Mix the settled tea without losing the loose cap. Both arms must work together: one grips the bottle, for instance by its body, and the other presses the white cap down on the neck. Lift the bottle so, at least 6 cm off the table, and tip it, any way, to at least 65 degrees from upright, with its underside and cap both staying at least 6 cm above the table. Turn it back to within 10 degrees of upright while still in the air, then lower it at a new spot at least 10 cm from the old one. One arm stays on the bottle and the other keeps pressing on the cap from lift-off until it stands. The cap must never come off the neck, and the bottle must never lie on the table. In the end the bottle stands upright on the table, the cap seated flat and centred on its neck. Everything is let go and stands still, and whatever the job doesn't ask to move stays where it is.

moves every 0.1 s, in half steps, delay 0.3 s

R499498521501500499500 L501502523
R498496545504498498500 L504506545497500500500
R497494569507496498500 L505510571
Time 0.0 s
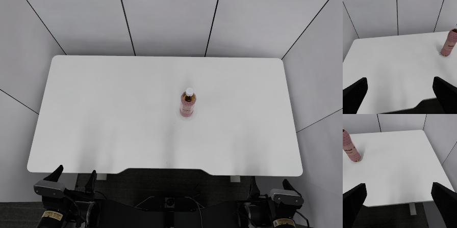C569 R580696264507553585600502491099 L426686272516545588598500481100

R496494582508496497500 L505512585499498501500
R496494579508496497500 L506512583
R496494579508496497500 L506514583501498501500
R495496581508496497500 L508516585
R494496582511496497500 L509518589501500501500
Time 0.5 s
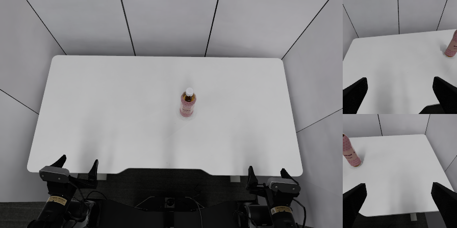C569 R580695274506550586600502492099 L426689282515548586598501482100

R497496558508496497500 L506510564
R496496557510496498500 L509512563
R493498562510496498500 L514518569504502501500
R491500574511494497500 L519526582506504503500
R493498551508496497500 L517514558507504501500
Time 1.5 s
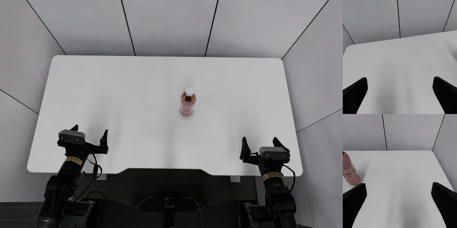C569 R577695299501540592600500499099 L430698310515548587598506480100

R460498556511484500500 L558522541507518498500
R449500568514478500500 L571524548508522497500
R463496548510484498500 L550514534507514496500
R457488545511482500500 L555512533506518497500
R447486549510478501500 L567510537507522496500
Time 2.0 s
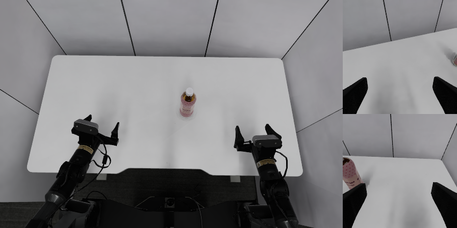C569 R571696311493534594600500507099 L439704320524546585595507470100

R434484558513472501500 L580514543507528496500
R450484544510478501500 L562502534508522494500
R447484541510476501500 L563502532507524493500
R440484543509472503500 L572508535506530494500
R437484545509470503500 L576510536504530493500
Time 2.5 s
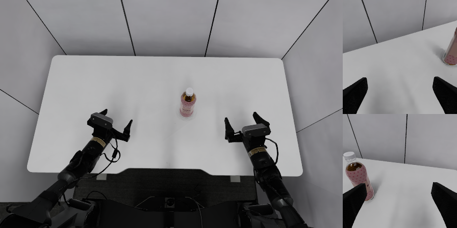C569 R562696320481529594598499521099 L451710326536546582590507457100

R432482546507464501500 L582512536504534493500
R429482546507460501500 L583516538503538491500
R440486537504466501500 L569512529503532491500
R443486534503466503500 L570512525503536491500
R442488538503464503500 L573514528503538491500
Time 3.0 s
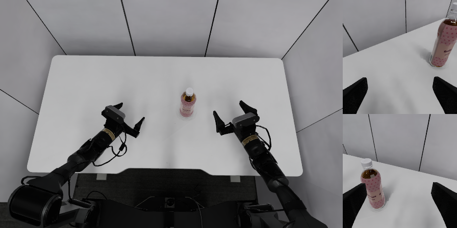C569 R550694329462526589592499539099 L464715333552544573580506440100

R455490529503472503500 L557508524501530493500
R454488528501468501500 L561510523500532492500
R454488528501466501500 L561512523500532492500
R458488527500470503500 L554510521500528492500
R461492521501472501500 L548508516500526492500
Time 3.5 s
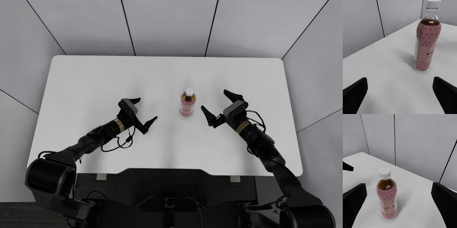C569 R538692335442523578580499560099 L478719337570542558562504422100

R468492519500478503500 L543506513501524493500
R472494518500480503500 L540506513501522493500
R476496516500482503500 L533504512501518493500
R485498510500486500500 L524500509500512494500
R488498510500490500500 L520498508500510494500
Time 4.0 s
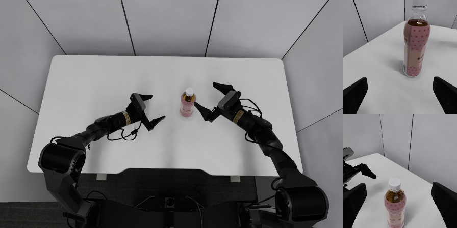C569 R530690340428522566567499574099 L488723341581540543547502412100

R490498510500490500500 L519500507500508494500
R489498512500490500500 L519500507500510494500
R488498510500490500500 L519502507500510494500
R488498510500490500500 L520502508500510494500
R492500509499492501500 L516500507498508496500
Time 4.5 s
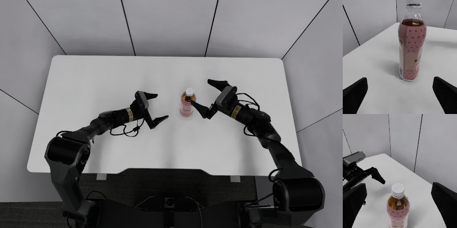C569 R526689341422522559561499580099 L492725342585538536539501408100

R494500506 L510496504498504496500
R497500503 L509494503
L506494503
R502500504 L506494503
R502500504 L506492503
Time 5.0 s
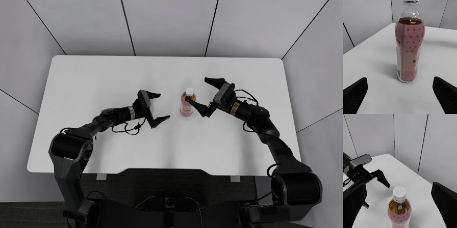C569 R524689342420522555556499583099 L494726343587538532534501406100

L506494503
L503496503
hold
hold
hold
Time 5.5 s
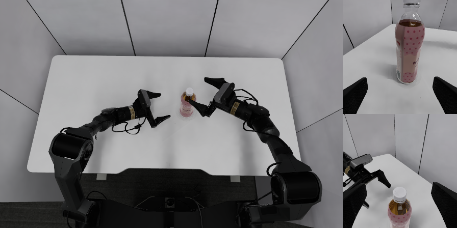C569 R524689342419522555556500583099 L494726343587537532534500406100

hold
R494502503500500500460 L527504504500506500500
R489504506500498497460 L553508509500512500500
R482506510500498497460 L575512511500518500500
R478508515498498496460 L584516511500522503500
R475510515498498496464 L575518508500522503500
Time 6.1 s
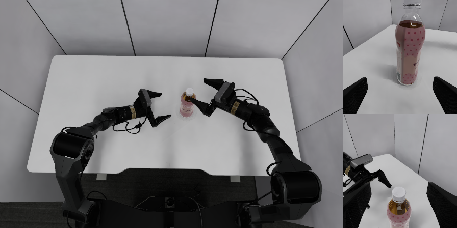C569 R525689343419522555556500583075 L497726344588536531533500406100

R469512518497496494481 L575520508500520503500
R465514522496496493495 L578522508502520504500
R472512515497496494500 L557516504502514504500
R474514516497498494500 L541514500499508504490
R469516518497496494500 L533512503499502504490
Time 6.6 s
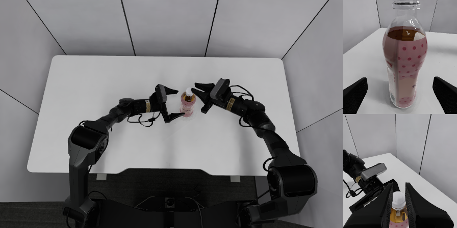C569 R520690346418523552554499584017 L513728347592535518520500402100

R472520518497498494500 L520510505502500504460
R476522513497498494500 L510508504502500504460
R487536507497500494500 L502508504502498504460
R493544504497500494500 L499506504502498504460
R496538502 L499506504502498504460
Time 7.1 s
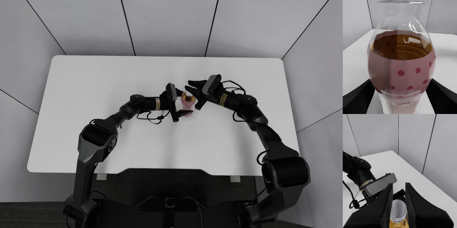C569 R515693350417527549551500586017 L522730347593535513514499401069

R499538499494502494500 L499494504503498503460
R501540496491502492500 L499486504503498500490
R503546494488502489500 L499480504
R503552494487502488500 L499474504
R504556493487502488500 L499470504503498497490
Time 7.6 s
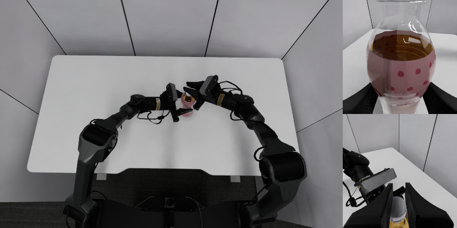C569 R514697351417528548550500586017 L522730347593535513514499401061

R503558491488502486500 L499466504
R504564493487502485500 L499460504503498494490
R505568491487500482500 L499456504503498494490
R504568490487500482500 L499456504504498493490
R505568491488500483500 L499456504504498493490
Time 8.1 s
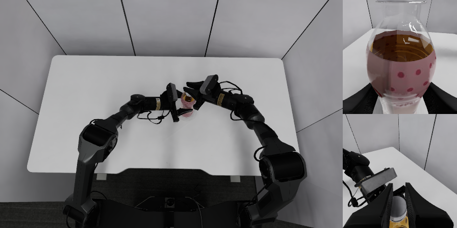C569 R514698351417529548551503586017 L522730347593535513514499401061

R505568491490502485500 L499456504504500493490
R504566490490502485500 L499456504504500493490
R504566490490502485500 L499456504504498493490
R505566491490502485500 L499456504504498493490
R505566491490502485500 L499458504504500493490
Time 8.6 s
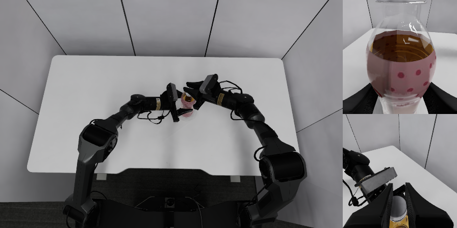C569 R514698351417531547551504586017 L522730347593536513514499401061

R505566491490502485500 L500460503504500493490
R507566493490502485500 L502462504504500493490
R507566493490502485500 L503464503504500493490
R507566493490502485500 L504466501504502493490
R507566493490502485500 L504468501504502493490
R510566493490502485500 L504468501504502493490
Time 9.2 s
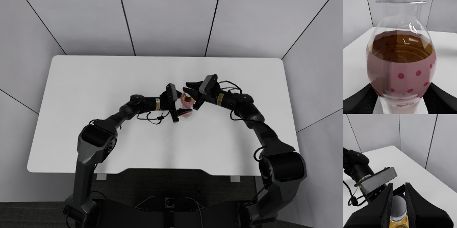C569 R514698350417531547550504586017 L521730347592537513515499401061

R510566493490502485500 L504470501504502493490
R508566494490502485500 L506472500503502494490
R508566494490502485500 L504474501503502494490
R508568491490502485500 L506476500503502494490
R510570493490502485500 L506480500503502494490
R510572493488502483500 L506482500
R510574493488502483500 L504486501
R510576493488502483500 L503488503
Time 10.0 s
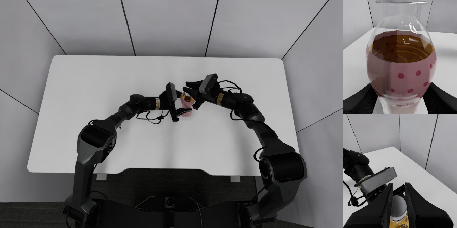C569 R513697350417530547550504586017 L521729347592537513515499401061

R510578493488502483500 L503490503
R510580493488502483500 L501492501
R510582493488502483500 L501494501
R510582493488502483500 L501496501
R508582491487502482500 L501496501
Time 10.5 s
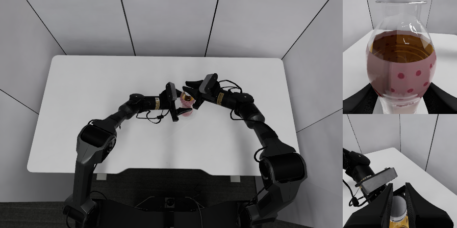C569 R513696350417530547550504587017 L521728347593535513514499401061

R511582491487502482500
R511584491487502482500
R511584491487504482500
R510586493487502482500
R510568493487502482500 L500486500
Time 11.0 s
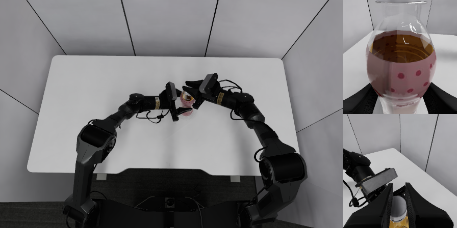C569 R513695350417529547550503587017 L521727347593535513514500401061

R511552494487502485500 L499474501499498501490
R510530496487502485500 L497450503497496503490
R508514494487502485500 L496436504499496504490
R510510493490502485500 L496434507502494504490
R510516493494502483500 L499438510506494506490
R512528490502502480500 L502450510514494502490
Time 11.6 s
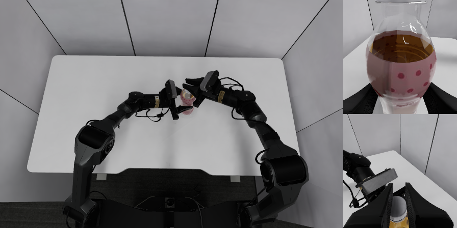C569 R513689350416528547550503587017 L521721348593534513514500401061

R514538488508504477500 L506460511521494501490
R518546487518506476500 L510464510532496498490
R522548488526510472500 L516466507540498496490
R527552489530512471500 L520466505544500495490
R531554494530514471500 L523466499547500495490
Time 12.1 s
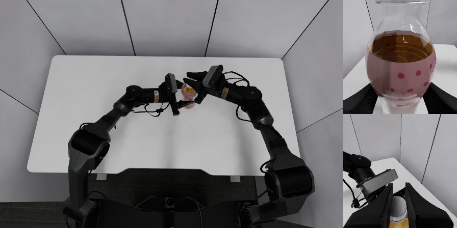C569 R513675348416524549549495587017 L522707348594531515513508401061

R532556498530516471500 L525468494547502495490
R537558502530518471500 L528468488548504493490
R538562506529520470500 L531472482545508493490
R543562510529522470500 L535474478545510493490
R544564514528524471500 L538476472546512492490
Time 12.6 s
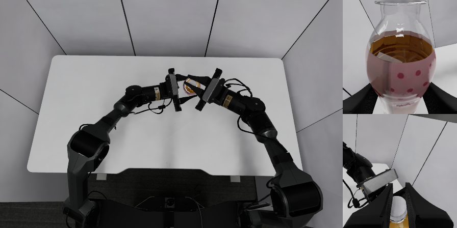C569 R513667341417513555548465580017 L524697351595519523515538409061

R546562516529524472500 L542478468546514492490
R547562520529524472500 L544484465546516492490
R549560524528524474500 L549490461545518493490
R549556527528526474500 L551496458544520495490
R550552531529526475500 L553502456544520497490
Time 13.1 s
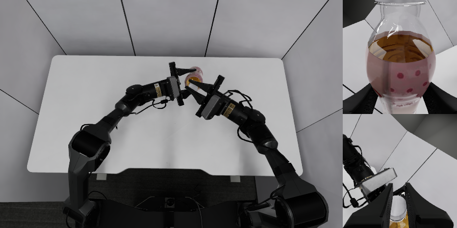C569 R514663335419499558546438563017 L526687354596504529520565427061

R552548535529526478500 L554510455541520498490
R552544538528526480500 L555520453540520499490
R552546544521526481500 L555534453531520502490
R552546550514528486500 L555548453524520506490
R552546552503528489500 L554560452513520510490
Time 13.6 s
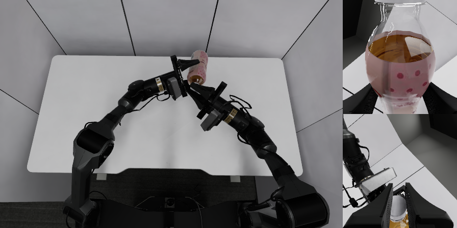C569 R514661331419485556541417538017 L528676357595487528525584452061

R551546554497528492500 L554570452507520513490
R552548552487526493500 L554578446498520514490
R555550552479526496500 L557582443490520516490
R558554549466526498500 L559588435479522519490
R562560548455526501500 L562594429469522523490
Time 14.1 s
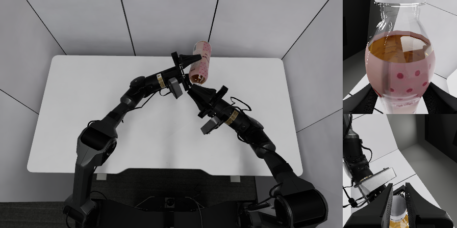C569 R515660329418479554538411523017 L529671357595479525529590467061

R568564545445528503500 L566596422460522525490
R572570543441528504500 L567594418454522528490
R575576541435528504500 L569594416450524527490
R575582541432528505500 L567590415450524527490
R575590541432528502500 L564588418448522525490
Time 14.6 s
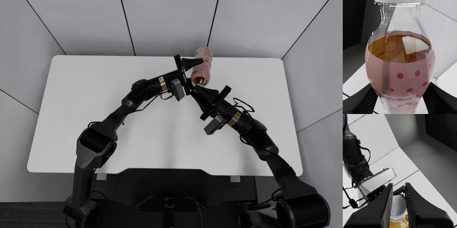C569 R518661329419482556543417535017 L531675355595486526525586455061

R575596541431528500500 L560584419448520525490
R573598539431526500500 L556580424447518524490
R570600539432526499500 L553574427447516524490
R569600538435524499500 L551568432447514521490
R566602535436522497500 L548564438448512520490
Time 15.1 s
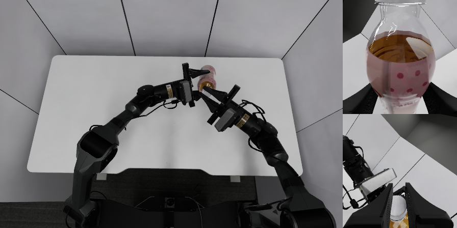C569 R525662329421493561551436558017 L537685349597504524514570430061

R563606532436522497500 L544560445447510518490
R562608531436520497500 L543558452448508517490
R560612530438518496500 L540556461449506515490
R557612524438516496500 L537556469449502515490
R553618520440514496500 L535558478451498514490
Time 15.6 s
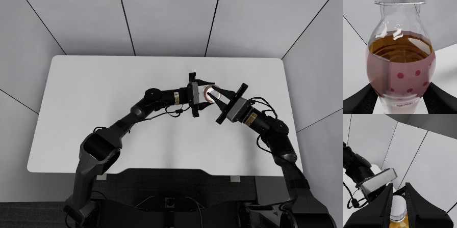C569 R532666331423506564558464573017 L542696342596521516505544410061

R548622516442510494500 L532558484454496514490
R543626510449508493500 L528560491462494511490
R538628503455506493500 L525560497468492508490
R532632498464504491500 L523562502479492508490
R528634494471504489500 L519564507486492506490
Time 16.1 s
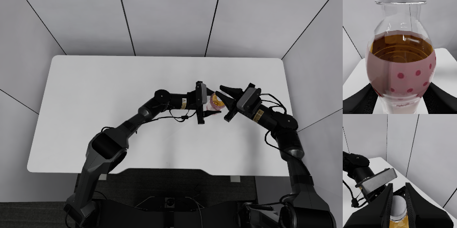C569 R540673334425520563563490577017 L548705335595532504499515401061

R524636492477502486500 L516570510492492506490
R520638491481502485500 L512572511496492504490
R515634490483502486500 L507570513499492504490
R512632490486502486500 L506568511502492504490
R512618490486504486500 L502574507499494507490
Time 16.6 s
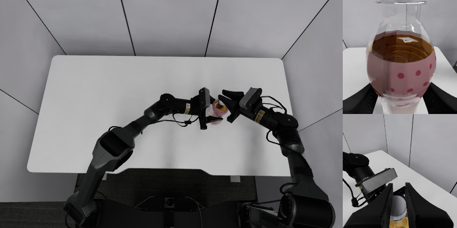C569 R544684335426527561564501577017 L551716332594534497497502400061

R512604490486504486500 L499578504497494511490
R511592491484504488500 L497576503497494511490
R511582491484502488500 L497560503497494511490
R511572491486502486500 L494564500498494514490
R510566490487504488500 L493568499496496516490
